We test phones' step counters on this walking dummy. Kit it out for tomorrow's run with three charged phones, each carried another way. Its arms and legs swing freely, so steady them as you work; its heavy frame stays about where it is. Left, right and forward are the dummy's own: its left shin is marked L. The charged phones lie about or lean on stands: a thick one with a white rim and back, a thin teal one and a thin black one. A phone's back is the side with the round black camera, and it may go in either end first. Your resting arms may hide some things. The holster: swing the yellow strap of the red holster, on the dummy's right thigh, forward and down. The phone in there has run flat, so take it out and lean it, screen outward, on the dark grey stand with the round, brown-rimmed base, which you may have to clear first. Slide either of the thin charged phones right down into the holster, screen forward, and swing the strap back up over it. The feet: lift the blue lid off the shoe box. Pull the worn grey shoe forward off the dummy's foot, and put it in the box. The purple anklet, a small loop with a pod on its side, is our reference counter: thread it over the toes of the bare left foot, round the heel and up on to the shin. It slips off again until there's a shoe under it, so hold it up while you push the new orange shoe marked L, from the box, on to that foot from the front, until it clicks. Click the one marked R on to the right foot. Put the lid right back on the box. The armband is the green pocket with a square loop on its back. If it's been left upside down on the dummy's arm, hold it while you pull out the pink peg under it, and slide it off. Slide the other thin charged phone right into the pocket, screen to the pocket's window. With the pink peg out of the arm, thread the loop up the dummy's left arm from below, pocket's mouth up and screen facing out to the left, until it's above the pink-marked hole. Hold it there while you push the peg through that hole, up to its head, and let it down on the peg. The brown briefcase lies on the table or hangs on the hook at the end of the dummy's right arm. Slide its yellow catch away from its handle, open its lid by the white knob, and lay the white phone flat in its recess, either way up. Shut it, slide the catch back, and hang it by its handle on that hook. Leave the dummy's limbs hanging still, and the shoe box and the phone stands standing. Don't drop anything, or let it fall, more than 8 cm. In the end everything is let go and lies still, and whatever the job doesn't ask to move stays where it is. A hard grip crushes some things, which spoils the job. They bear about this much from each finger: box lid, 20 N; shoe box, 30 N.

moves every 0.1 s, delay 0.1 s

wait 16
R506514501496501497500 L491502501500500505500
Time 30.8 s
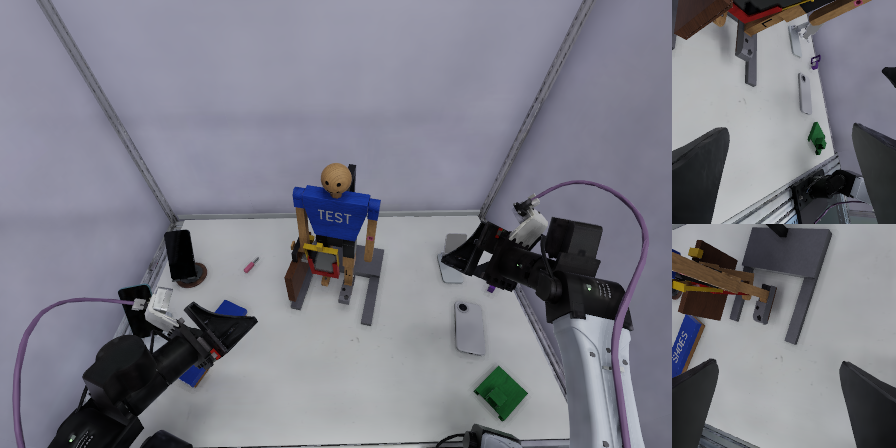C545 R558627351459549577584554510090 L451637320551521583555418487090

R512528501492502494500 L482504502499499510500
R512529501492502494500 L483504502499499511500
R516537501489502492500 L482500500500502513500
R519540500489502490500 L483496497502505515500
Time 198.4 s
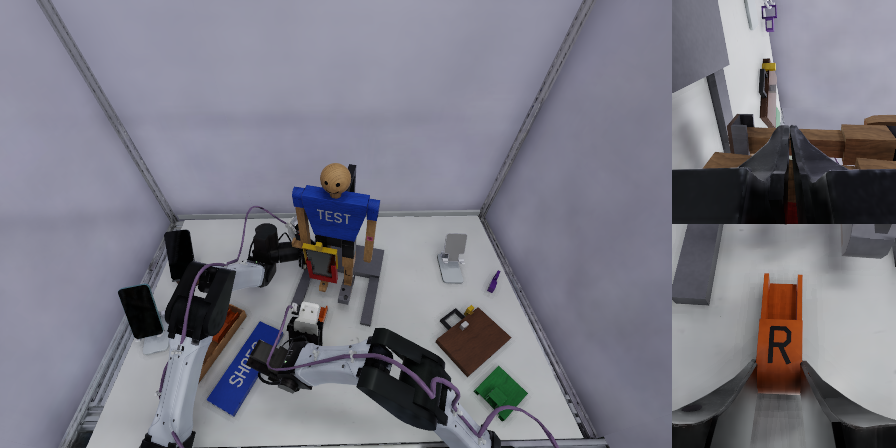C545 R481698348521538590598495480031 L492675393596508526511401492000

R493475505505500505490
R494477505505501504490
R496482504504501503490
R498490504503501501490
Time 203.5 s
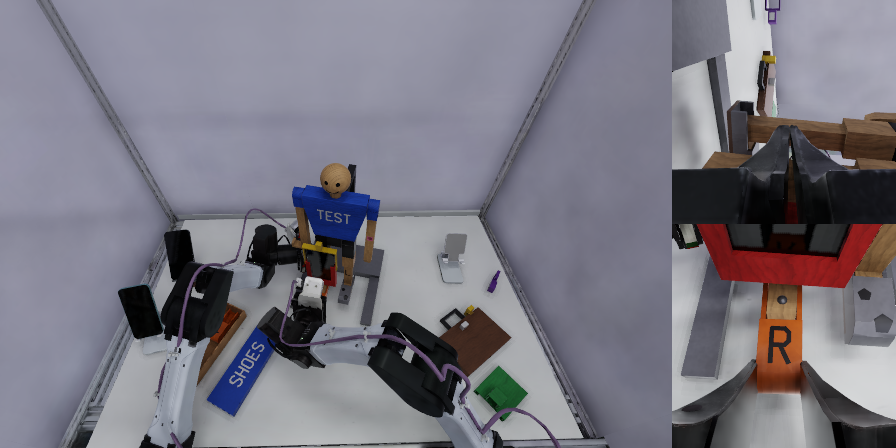C545 R482691363519532593598496481031 L491676390596512525512401500000

R501491506502501503490
R501491505502501503490
R500493502
R499495499
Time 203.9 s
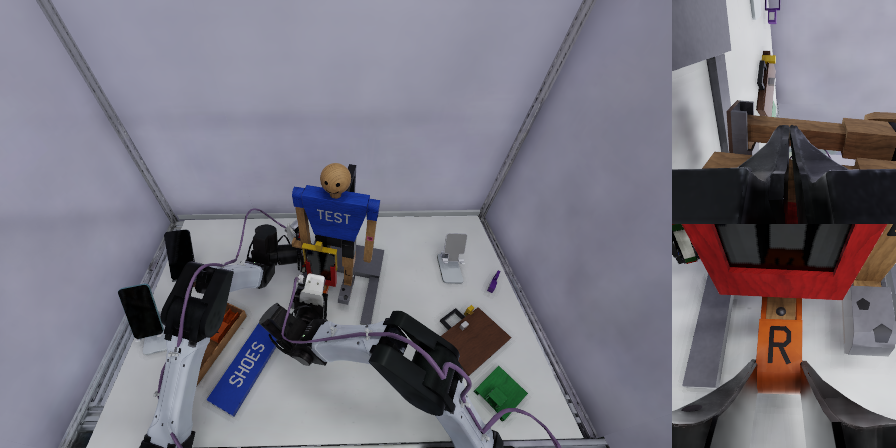C545 R483690365519532593598498480031 L491676390596512525512401499000

R499495498
R499495498
R499495498
R499495499
R500496499
R500496499
R500496500
R501496500
R501496501
R501496501
R501496501
R501496501
R501497501
R501497501
R501498501
R501498501
R500498501
R500498500
R500498500
R501498501
R501498501
R501498501
R500498501
R501498504502501500490 L500501500
R502497507504502500490
R503497512504502500490 L500501498499499501500
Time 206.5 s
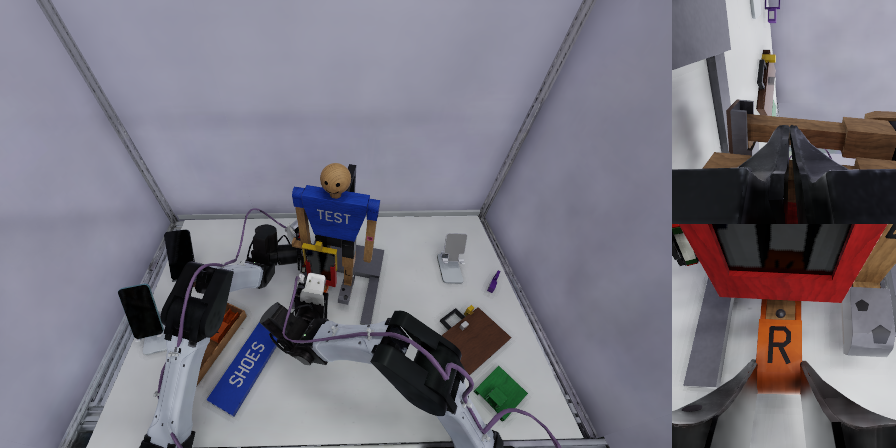C545 R483690365519532593598499481031 L491676390596512524512401499000

R504497516505501500490 L499502497498499501500
R505497521506501500490 L499502496497499501500
R507496526506501500490 L498503494495499501500
R508495530506502500490 L498503492494500501500
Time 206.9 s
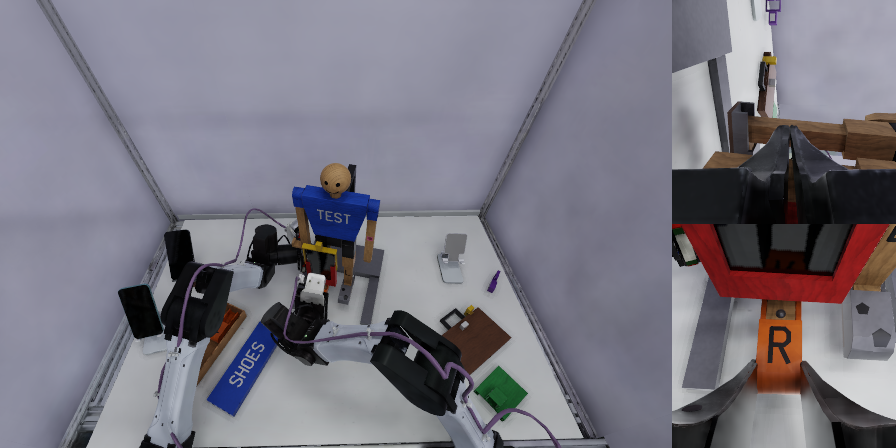C545 R483690366518531593598498481031 L491676391596512526512401499000

R509494533506502500490 L497503489493501502500
R509494533506502500490 L497503487493502501500
R509493531506502500490 L498503484492503501500
R508492527506502500490 L500502481492505501500
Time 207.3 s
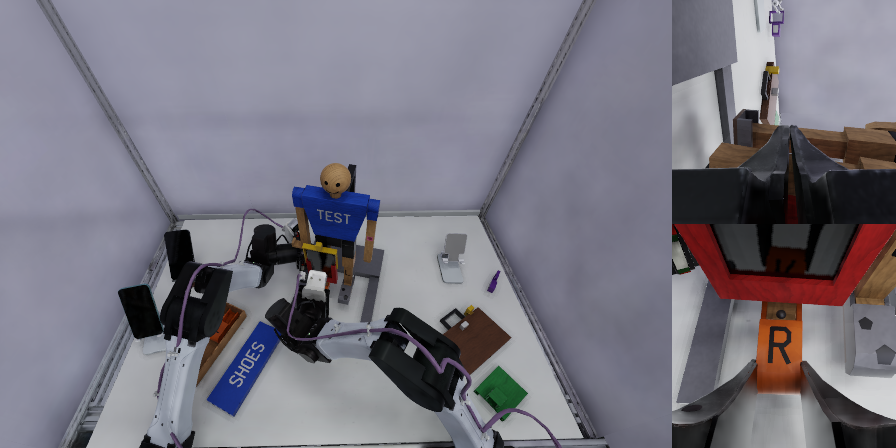C545 R484690369518530594598498482031 L490676393595513530513401500000

R507492524505502501490 L501502479492506501500
R506491522505502501490 L502501478492507500500
R506491522505502501490 L502502477492507500500
R505492518503502501490 L503501480494508500500
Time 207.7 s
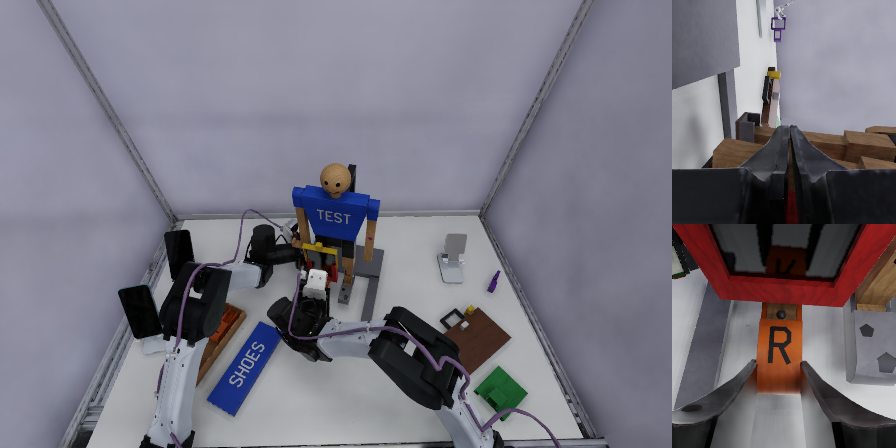C545 R484690370518529594598498482031 L490676394594513532514401500000

R503492515502502502490 L505500481496508499500
R502492513502502502490 L505500483497508499500
R501492511500502502490 L505499484498508499500
R500493508499502502490 L506499486499508499500
R499493506498502503490 L506498487500508498500
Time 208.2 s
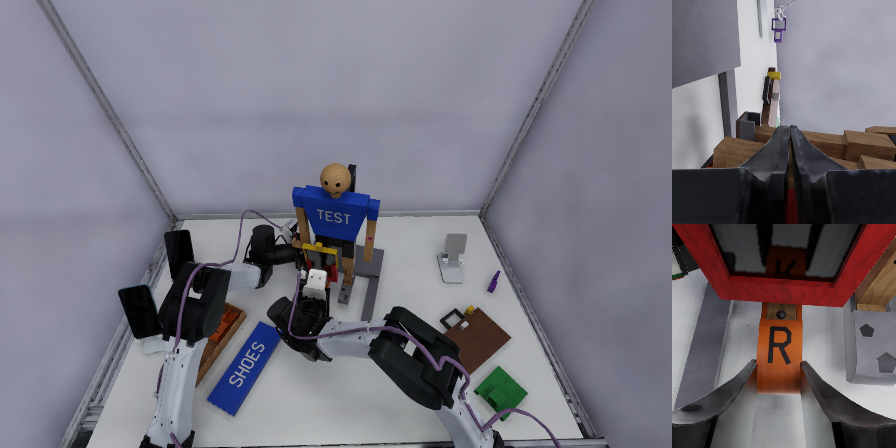C545 R484690370518529594598497482031 L489676393594514533514401501000

R499494505498502503490 L507498488501508498500
R499494505499502503490 L507498489501508498500
R500495505500502503490 L506498489501508498500
R500495506501502503490 L506498490501507498500
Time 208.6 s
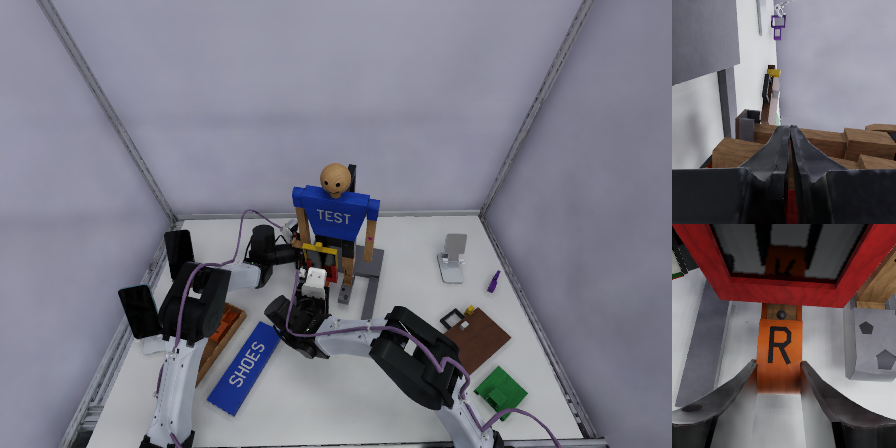C545 R484690369519532593598497481031 L489676393594513532514401501000

R500495507501502503490 L506498490501507498500
R500495507501502503490 L506498490501507498500
R500495507501502503490 L506498491501507498500
R500495507502501503490 L506498491501506499500
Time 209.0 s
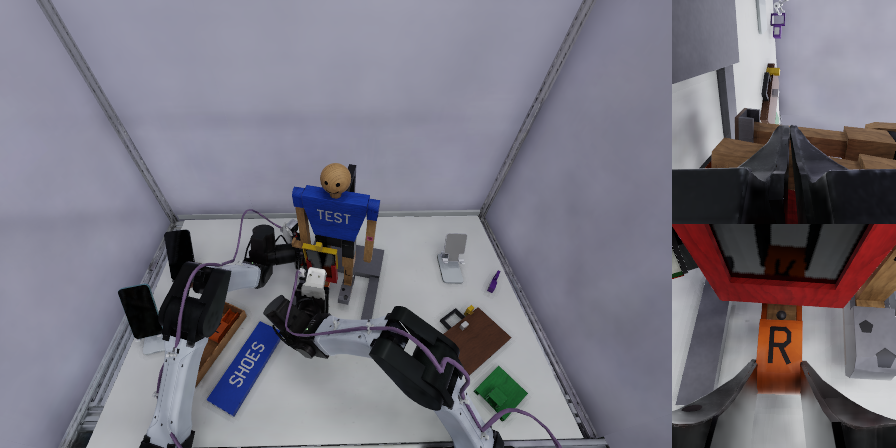C545 R484690369519532593598496481031 L489676393594513530514401500000

R500495507502501503490 L505499492500505499500
R500496507502501503490 L505499494500503499500
R500496506501501503490 L504500497
R500496506501501503490 L504500497
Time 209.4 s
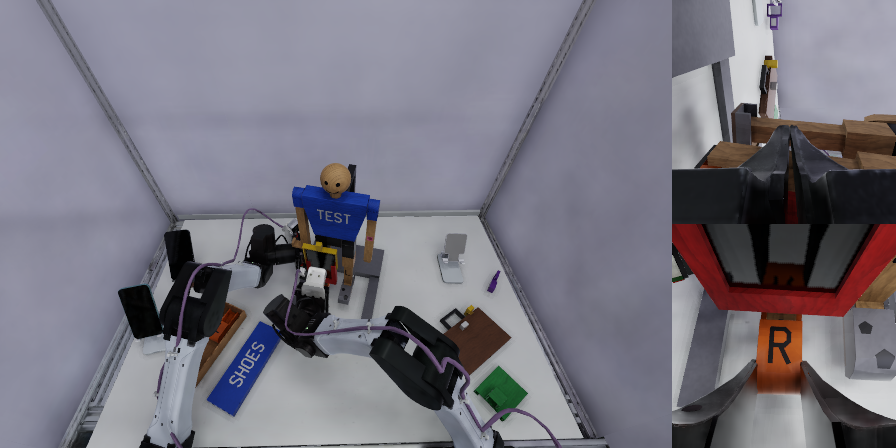C545 R484690369519532593598497481031 L490676392596512527513401499000

R499496505 L504500497
R499496504 L504500496
R499496504 L503501496
R499497503 L503501496
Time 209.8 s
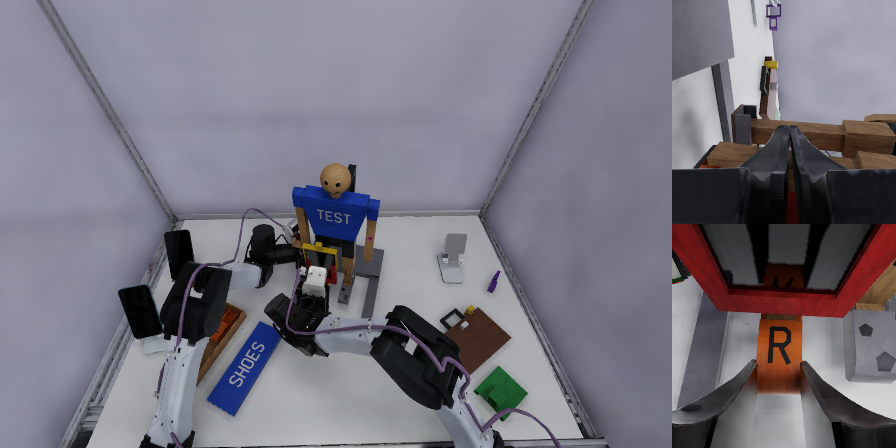C545 R484690370519533593598497481031 L490676392596511527512401497000

R499497503 L503501496
R499497502 L503501496
R499497502 L503501496
R499497502 L503501496
R499497502 L503501496
R499497502 L503501496
R499497501 L503501496
R498497501 L503500496
R498497501 L503501496
R498497501 L503501496
R499497501 L503501496
R502496505506501500490 L503501494497501501500
R505495509509503500490 L502502492495501501500
R507493514511504500490 L502503491494501502500
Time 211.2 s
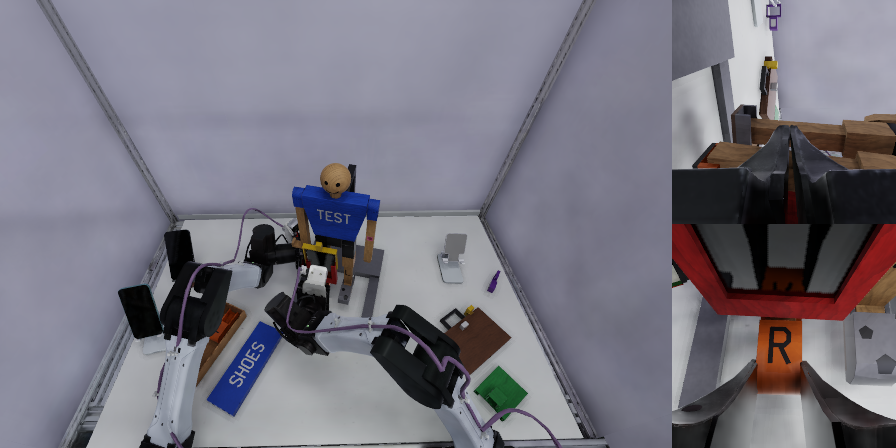C545 R484690370519533592598498480031 L490676392596511527512401497000

R509491518512505501490 L501503488492501502500
R511489520512505502490 L501504485491502502500
R512487521511506503490 L500505481490504502500
R511486519511506503490 L500506479489505502500
